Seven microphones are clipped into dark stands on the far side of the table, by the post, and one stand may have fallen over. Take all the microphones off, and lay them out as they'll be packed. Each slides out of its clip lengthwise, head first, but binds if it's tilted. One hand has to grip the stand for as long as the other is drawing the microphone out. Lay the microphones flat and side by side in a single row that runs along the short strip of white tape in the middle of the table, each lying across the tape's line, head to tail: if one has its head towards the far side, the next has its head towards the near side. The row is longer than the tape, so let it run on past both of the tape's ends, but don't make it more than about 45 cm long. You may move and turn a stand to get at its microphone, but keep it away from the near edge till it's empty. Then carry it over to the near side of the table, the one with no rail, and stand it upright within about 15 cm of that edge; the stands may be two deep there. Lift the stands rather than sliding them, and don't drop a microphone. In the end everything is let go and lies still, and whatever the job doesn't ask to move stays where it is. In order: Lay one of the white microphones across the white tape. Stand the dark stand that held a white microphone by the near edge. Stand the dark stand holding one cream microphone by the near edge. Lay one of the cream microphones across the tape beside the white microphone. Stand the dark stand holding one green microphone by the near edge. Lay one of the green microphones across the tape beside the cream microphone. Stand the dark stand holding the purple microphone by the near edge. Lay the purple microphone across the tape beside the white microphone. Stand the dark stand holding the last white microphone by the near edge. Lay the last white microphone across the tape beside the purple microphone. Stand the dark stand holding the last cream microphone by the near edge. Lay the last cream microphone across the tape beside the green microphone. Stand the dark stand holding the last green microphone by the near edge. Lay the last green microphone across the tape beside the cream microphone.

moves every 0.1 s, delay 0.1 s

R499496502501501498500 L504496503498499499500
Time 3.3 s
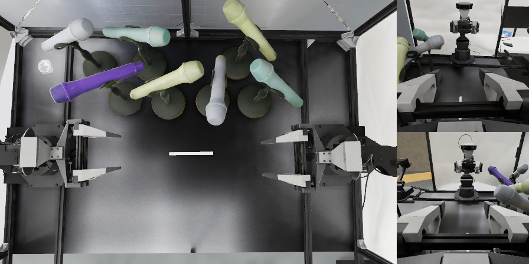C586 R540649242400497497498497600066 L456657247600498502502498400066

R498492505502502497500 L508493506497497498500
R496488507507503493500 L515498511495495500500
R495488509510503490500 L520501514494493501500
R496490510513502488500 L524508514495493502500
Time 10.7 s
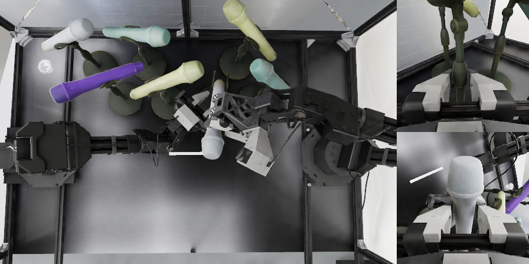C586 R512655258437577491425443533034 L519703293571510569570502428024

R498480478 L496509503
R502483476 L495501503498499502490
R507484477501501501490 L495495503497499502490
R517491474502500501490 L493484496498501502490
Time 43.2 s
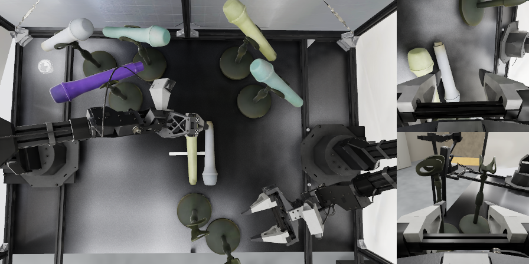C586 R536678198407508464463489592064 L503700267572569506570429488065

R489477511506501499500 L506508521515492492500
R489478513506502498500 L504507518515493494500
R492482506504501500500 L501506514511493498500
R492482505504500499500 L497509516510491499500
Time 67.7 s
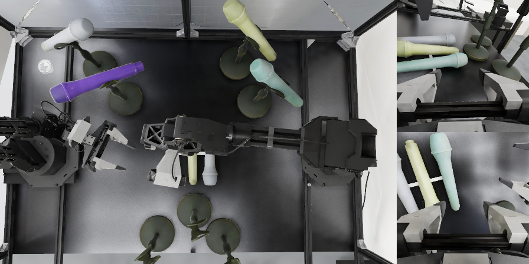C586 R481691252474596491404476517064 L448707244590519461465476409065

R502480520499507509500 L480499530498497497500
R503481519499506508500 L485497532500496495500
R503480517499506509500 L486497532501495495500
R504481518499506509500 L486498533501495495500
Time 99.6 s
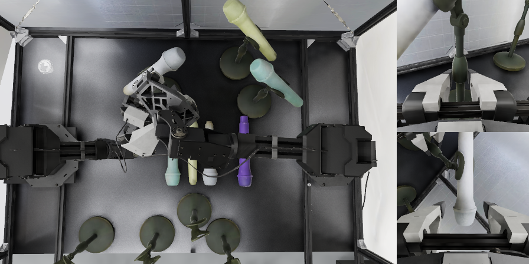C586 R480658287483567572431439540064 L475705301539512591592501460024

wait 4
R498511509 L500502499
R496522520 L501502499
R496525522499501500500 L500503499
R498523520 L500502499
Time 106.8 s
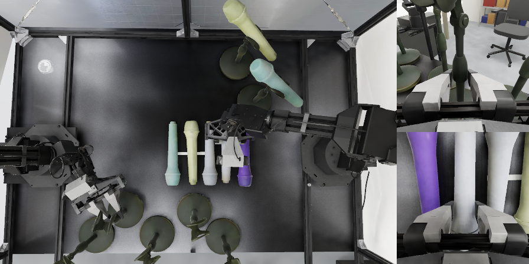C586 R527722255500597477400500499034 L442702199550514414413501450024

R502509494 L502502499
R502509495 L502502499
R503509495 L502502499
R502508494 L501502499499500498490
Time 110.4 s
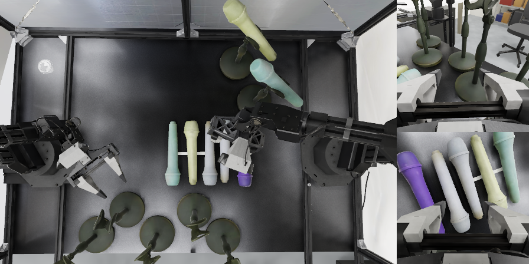C586 R522700251471592474408480533064 L441701222561519423423495437065

R483484510497522514500 L525491528498482508500
R483484512497522514500 L524489527497482507500
R483486513496522513500 L522488526497482507500
R483488514496522513500 L522487526497482506500
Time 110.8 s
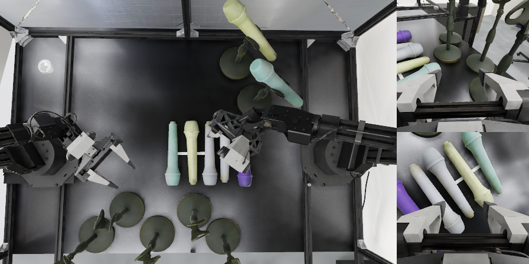C586 R517696253452586481422469555064 L449697230574523437439485423065

R482491515497522513500 L519487524497482506500
R481492517498522513500 L517487523497481506500
R481493518498521512500 L516486522498481505500
R480494519498521512500 L515486522498481504500
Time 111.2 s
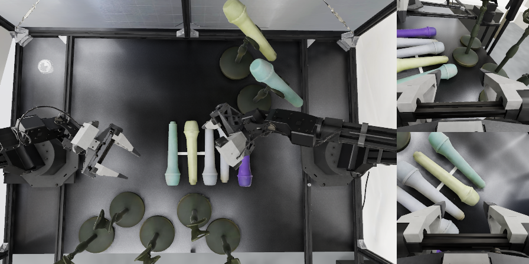C586 R510695257437578492444462574064 L455693238584528454459476412065

R481496520498521512500 L513487521497482504500
R481497520499520511500 L512488520497483504500
R481496521499519511500 L511487519496484503500
R480494522500518512500 L510486519496485502500
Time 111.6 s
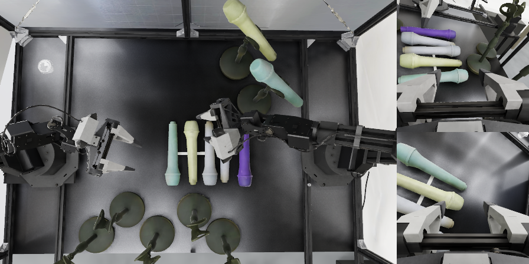C586 R504694263427568507469458585064 L459689244590532471480470407065

R480492523501518512500 L510486519495485502500
R479490525501518513500 L510486519494485502500
R480487526501518513500 L510485518493485501500
R481487526501518513500 L511484518493486500500
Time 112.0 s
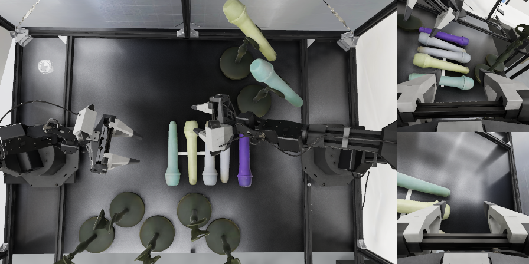C586 R498693270423559524493455589064 L462685249593533485499462407065

R485489527501520513500 L512484521492485501500
R488490530501521513500 L514484522491483501500
R493490530501522513500 L516482524491483501500
R495489530501522513500 L517481524491483501500
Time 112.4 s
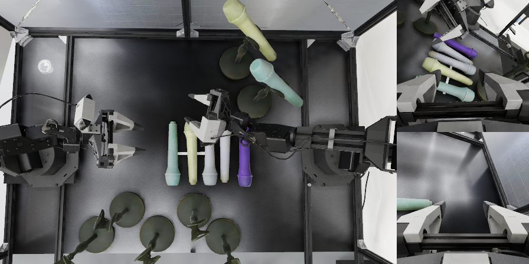C586 R493692279424549542520455587064 L466680256594534499517452414065

R500489530502522512500 L519477527492482500500
R502490530502522512500 L520475528493482500500
R505489528502522512500 L522473527493482499500
R507491527502522511500 L522472527493482499500
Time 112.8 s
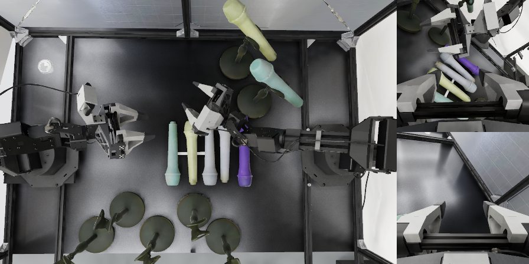C586 R494692289433540562547458578064 L472673265592535516535443426065

R510492526502523511500 L523471527494481499500
R512493525502522511500 L524470527495481499500
R507492516502514508500 L517478518500489500500
R509493515502514508500 L516479517500489500500
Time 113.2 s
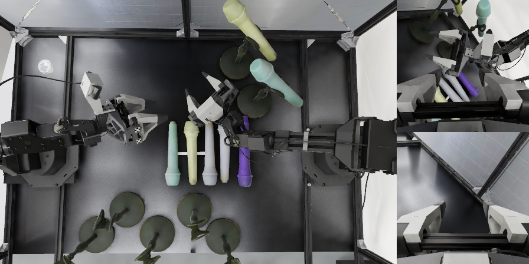C586 R498692297448533579570463562064 L480664273587538532549436441065

R513494517502518509500 L520474520497485500500
R517495518503521510500 L523470523496482500500
R518495518504522510500 L524470522496481500500
R520498516505522510500 L524473520496481500500
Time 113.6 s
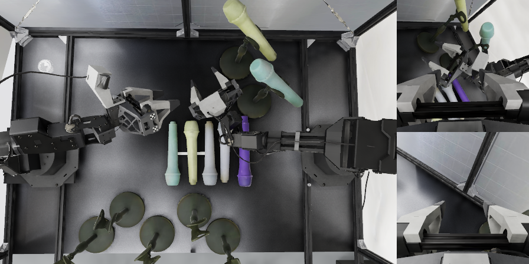C586 R503693303464529589584469544064 L487657280579540546560434455065

R521499514505522510500 L524475519497481501500
R522500511506521511500 L523478516497481502500
R523500509506521511500 L522479514496481502500
R523501507507521511500 L520482510496481503500
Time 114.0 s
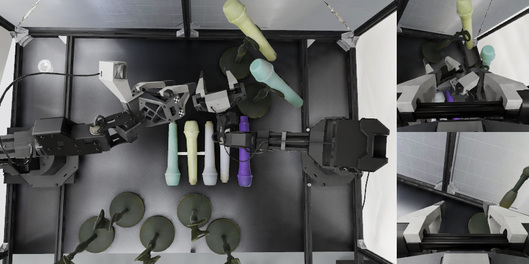C586 R511695308487522597596477518064 L496651287566545560570433474065

R523501505508521510500 L520485508496481504500
R522501503509519510500 L517489503497483504500
R519500501510516509500 L513490501497485503500
R514498501509513507500 L510491499498488502500
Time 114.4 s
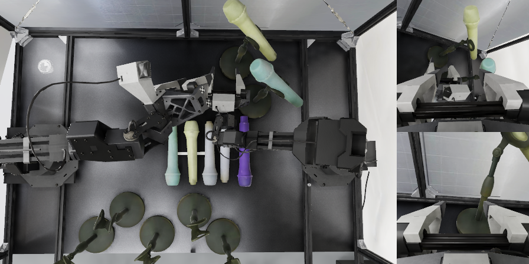C586 R520698310509515598599487493064 L503649289549553570577436495065

R511498500507510505500 L507493499499490502500
R509498500506507504500 L504494500500492502500
R507498500506506504500 L502493500500493502500
R506497501506505504500 L501494500500494502500
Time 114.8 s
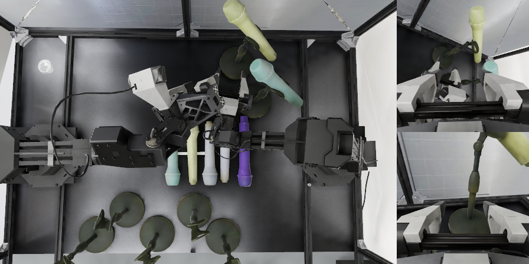C586 R524700310520509597598492480064 L506650288538557573579440506065

R506497501506505503500 L502494499500495501500
R506496501505505503500 L501494500500495501500
R505496501505504503500 L501493500500496501500
R502495502504502503500 L500491500
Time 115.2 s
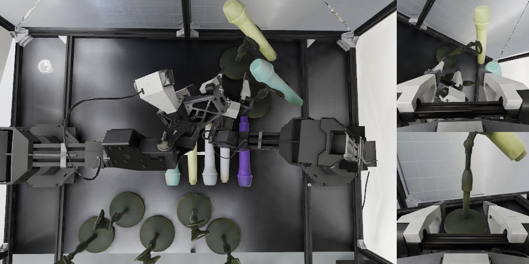C586 R527700309526505597597495475064 L507651288532559574581442511065

R500494502503501502500 L499491502
R499494503502501502500 L498490503
R499495502 L498490503
R498494502 L498490503
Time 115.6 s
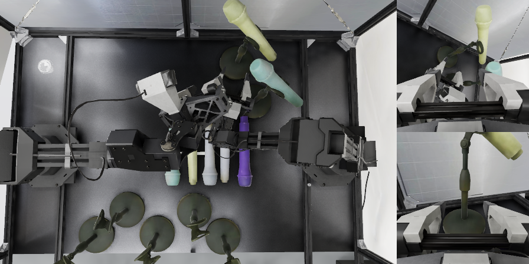C586 R528701309527505596596496473064 L508651287531560574581443513065

R498494503 L498491502
R499496502 L498493500
R499496502 L498494501
R500497502 L498496501
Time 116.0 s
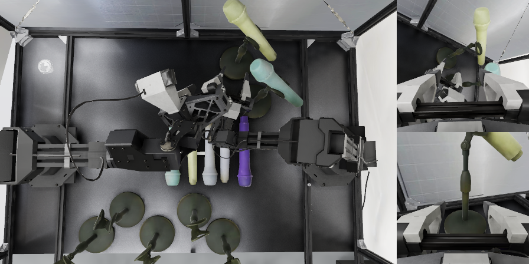C586 R527700309527504596596497473064 L508650288531559575581443512065

R500498502 L499496500
L499497500
hold
hold
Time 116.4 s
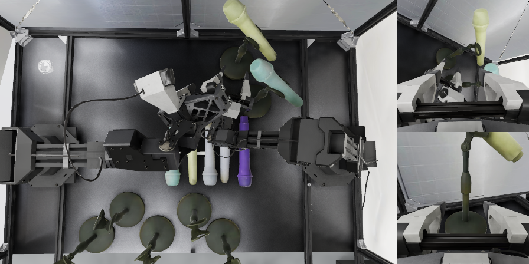C586 R527700310527503596596498473064 L507649288531559575581442512065

hold
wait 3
R506500512
R512500523500500499500
R515501531
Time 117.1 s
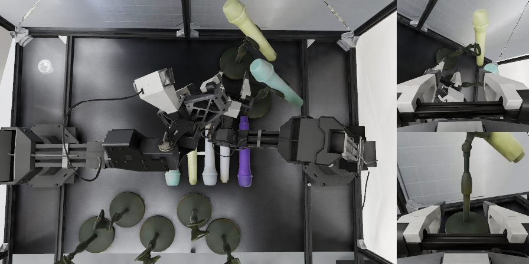C586 R527699312527503596596498473064 L507649288531559575581442512065

R514501531
R508500526500499500482
R505499521500499500482
R503499516500499500490
